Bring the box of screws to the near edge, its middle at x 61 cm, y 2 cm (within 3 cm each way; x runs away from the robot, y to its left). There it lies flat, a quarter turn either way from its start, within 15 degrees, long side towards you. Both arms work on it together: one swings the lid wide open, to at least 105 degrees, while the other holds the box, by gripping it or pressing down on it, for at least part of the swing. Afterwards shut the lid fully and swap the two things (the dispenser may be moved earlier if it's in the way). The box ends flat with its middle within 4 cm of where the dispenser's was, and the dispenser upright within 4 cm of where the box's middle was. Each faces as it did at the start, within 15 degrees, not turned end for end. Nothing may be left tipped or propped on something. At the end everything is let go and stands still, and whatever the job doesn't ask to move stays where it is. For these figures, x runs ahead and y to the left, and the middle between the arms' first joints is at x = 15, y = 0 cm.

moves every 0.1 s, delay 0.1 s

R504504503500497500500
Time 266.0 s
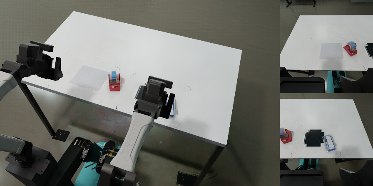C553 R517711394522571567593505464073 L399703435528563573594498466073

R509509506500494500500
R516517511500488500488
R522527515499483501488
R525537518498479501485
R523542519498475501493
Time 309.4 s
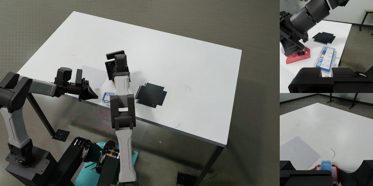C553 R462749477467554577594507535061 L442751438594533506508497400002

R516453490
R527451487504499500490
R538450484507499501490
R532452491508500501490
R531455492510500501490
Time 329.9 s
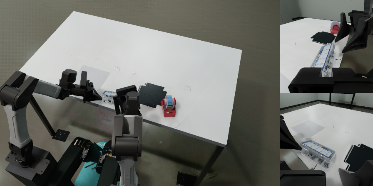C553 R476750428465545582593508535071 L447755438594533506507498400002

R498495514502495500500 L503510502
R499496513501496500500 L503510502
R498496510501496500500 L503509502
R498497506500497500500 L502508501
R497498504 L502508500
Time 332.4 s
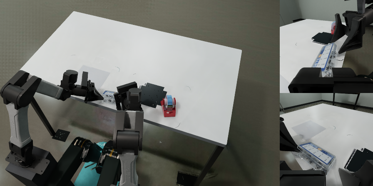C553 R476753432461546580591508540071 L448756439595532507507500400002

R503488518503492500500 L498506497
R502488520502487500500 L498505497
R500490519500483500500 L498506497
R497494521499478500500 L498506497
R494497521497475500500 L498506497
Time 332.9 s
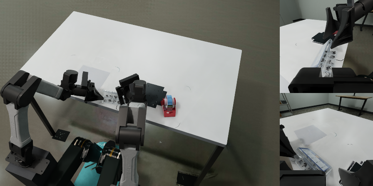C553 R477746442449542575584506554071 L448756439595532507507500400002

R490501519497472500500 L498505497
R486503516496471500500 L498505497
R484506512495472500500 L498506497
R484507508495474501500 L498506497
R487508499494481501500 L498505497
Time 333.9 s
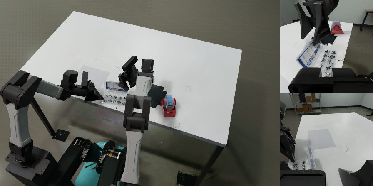C553 R473745456422543545553506585071 L448756439595532507507500400002

R499504505498498501500 L498505497
R500504505 L498505497
R500504505 L498505497
R501503505 L498505497
R500503503 L498505497
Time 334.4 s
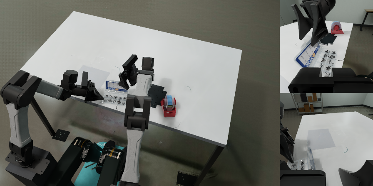C553 R473745459421543544551507585071 L448756439595532507507500400002

R500503501 L498505497
R500503499 L498505497
R500503500 L498505497
R500503500 L498505497
R500503500 L498505497
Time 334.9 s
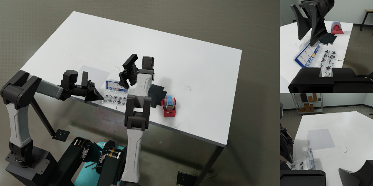C553 R473745459421543543551508586071 L448756439595532507507500400002

R500502500 L498505497
L498505497
L498505497
L498505497
L498505497
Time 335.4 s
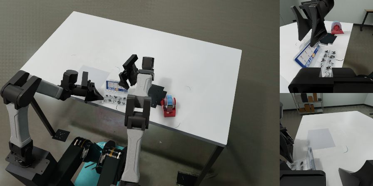C553 R473746459421543543551508586071 L448756439595532507507500400002

L498505497
L498505497
L498505497
L498505497
R499499491 L498505497
R497498482 L498505497
R495497472 L498505497
R495484471503500501500 L498505497
R495469477509500500500 L498505497
R496461482512500501500 L498505497
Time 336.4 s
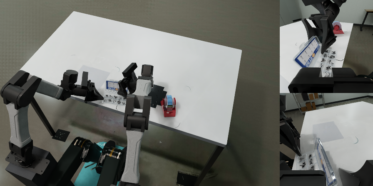C553 R471753447420546539551517585071 L448756439595532507507500400002

R496462484512500501500 L498505497
R495468483510501501500 L498505497
R495475482508501502500 L499499499
R495478481507501502500 L501493501
R495479482506500502500 L503487503
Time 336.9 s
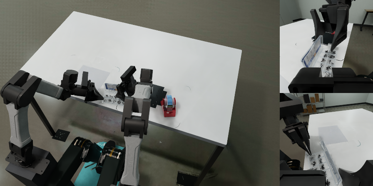C553 R470747439419542542551511586071 L448756440594532506507498400002

R495480482506500502500 L504480504
R495481485506500503500 L504472504
R496482486506501503500 L503464504503500498500
R497482489506501502500 L500459502504500497500
R497483490505501501500 L497454502506501496500
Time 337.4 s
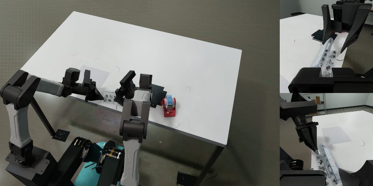C553 R468747433418539542550512586071 L448756439592539505509491401002

R498483493505501501500 L488451503508501494500
R498484493505501500500 L479449505511502492500
R498485492504500500500 L478452508513502491500
R498486492504500500500 L479457508513503491500
R497487491504500500500 L486462507513505491500
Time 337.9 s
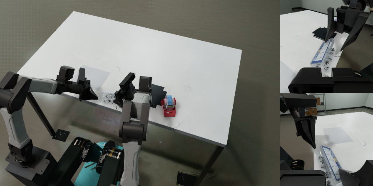C553 R468746431418538543550511586071 L439752438591541507513487402002

R497489489504501500500 L490463505513506491500
R497491486504500500500 L497462505515508493507
R496493486504500500500 L502461507517509496507
R496495487504500500500 L507460509519510498512
R496497487504501500500 L509457515521510499509
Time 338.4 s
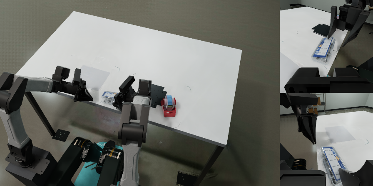C553 R467749426418538543550511586071 L435753435589545502510486401010

R496499489505501500500 L511457517523510500513
R497499491505500500500 L511459517523509500507
R497499495505500500500 L510462516522508501512
R497499497505500500500 L509463517521508501507
R497503497504500500500 L510462519522508501513
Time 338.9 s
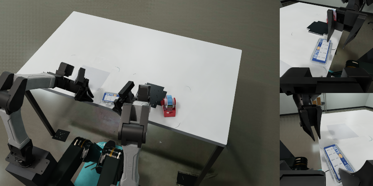C553 R467752423418537544550510586071 L437751435584554498501494400030

R498506496 L511462520522508501507
R498506496 L510464520521508501512
R498506496 L510466519520508501507
R498499496 L510467519520507501513
R498492496 L511469519520507501508
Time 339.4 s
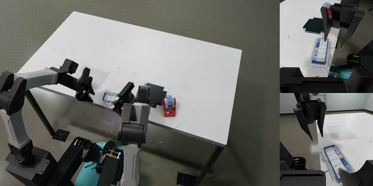C553 R467753424418536544550507586071 L438748436577564496492503400047

R498483496 L512470519519507501512
R498474497 L513470520519508501507
R502462495499502500500 L513470522519508501512
R506451494501503499500 L513472521518507501508
R518451488501509498500 L512473520518507501513
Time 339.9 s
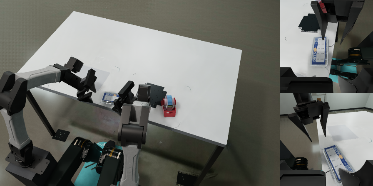C553 R467748423418537543550510586071 L440746436568573496483510402066

R529459483499514497500 L512473520517507500508
R530473481497516496500 L512472520516506498505
R532487475494518496500 L517474520515504495500
R532495472492520496500 L522477519513503493500
R530498473492519496500 L524477519512503491500
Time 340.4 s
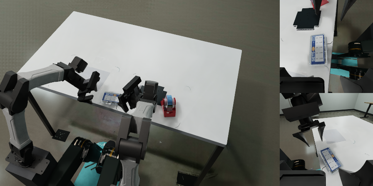C553 R477735418427539556564507577071 L440747435561579496477513404074

R530494476494519496500 L527481519512502490500
R528492479495518496500 L527481521513501489500
R525494480495516497500 L529480522513501488500
R522496481495515497500 L528481522512500488500
R514499485496511498500 L524480521511500488500
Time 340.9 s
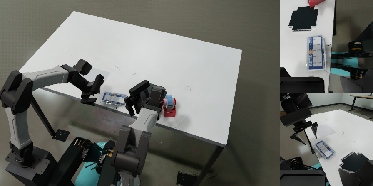C553 R488732413441544567577507563071 L444750434560580495474513404074

R511501485496509498500 L521481521511500488500
R510500486496508498500 L520481520511500488500
R510499486497509498500 L519482519511500488500
R510498487498508498500 L519484518510500488500
R509498487498508498500 L519483518510501488500
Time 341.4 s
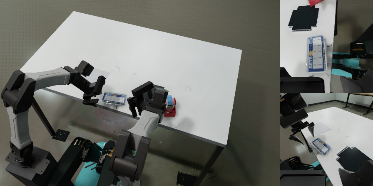C553 R492732410446547570582508557071 L445753435560580496475514404074

R509499488498508499500 L519482519510501488500
R509499487497508499500 L520481519510501488500
R506500489498506499500 L519479518510501488500
R504500491498505499500 L519478518510501488500
R501500492498504499500 L518477517510501489500
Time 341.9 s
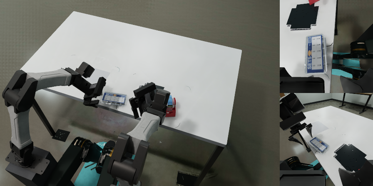C553 R495731409450548572584508553071 L446755435560580496475514404074

R501501492498504499500 L518476518510501489500
R501500492499503499500 L518476517510501489500
R501499493499503499500 L518476518510501488500
R500499494 L517477517509501489500
R500500497 L515478514508501490500
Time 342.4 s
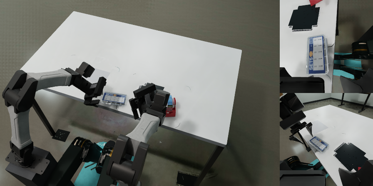C553 R495731408452549573585507551071 L447754437562578499475518405074

R500502498 L512481511506501492500
R500502499 L508483508505500494500
L505487506504500496500
L503492503502500498500
L500498501
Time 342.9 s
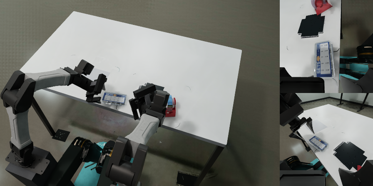C553 R495731407453550573586508550071 L450749439568573503476526406074

L499502499
L498503499
L499502499
L498502499
L499502499
L499502499
L499502499
L499502500
hold
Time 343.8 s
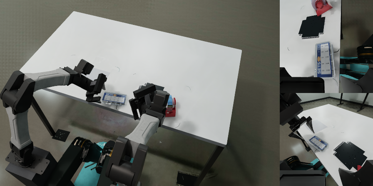C553 R495731407453550573586508550071 L450749439568574502476525406074

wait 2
L501505502501499500500
L501509502501497500500
L502512504
L502516504
L502519503
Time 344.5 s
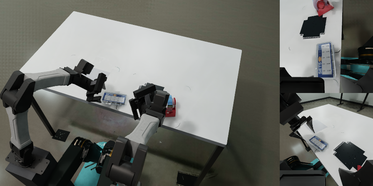C553 R495731407453550573586508550071 L451748440569572504478526406074

L501521502
L500519502
L500515503
L500511504
L501509506
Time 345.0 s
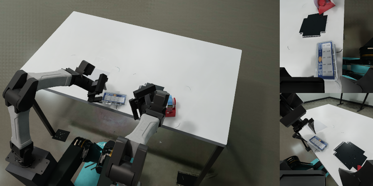C553 R495731407453550573586508550071 L451752441568573503478525405074

L501506508
L501504509
L501504508
L501505506
L500507505499500501500
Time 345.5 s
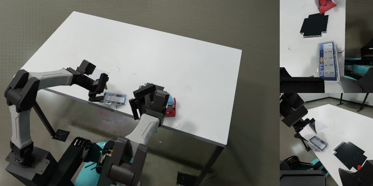C553 R495731407453550573586508550071 L453752442569573504479526406074

L499509504
L498510503497500502500
L498511503496500502500
L498513503494500503500
L498515502493501503500
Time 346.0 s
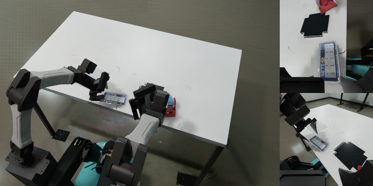C553 R495731407453550573586508550071 L453752444568573502478523405074

L497516501491501503500
L496516500490501503500
L496516498491500503500
L495516497492500503500
L495516497493500504500
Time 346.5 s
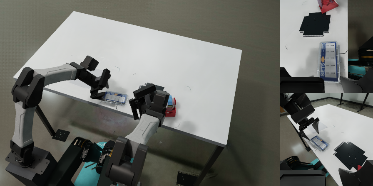C553 R495731407453550573586508550071 L454753445567574496478515404074

L495516497492501504500
L495516497492501504500
L495516497492500503500
L496516497493500503500
L496515497493500503500
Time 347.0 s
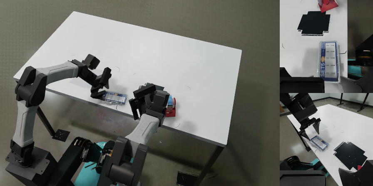C553 R495731407453550573586508550071 L454754446566575491478508403074

L497516497493501503500
L498516497493501503500
L498514497493501503500
L499512497494500503500
L499512497495500502500
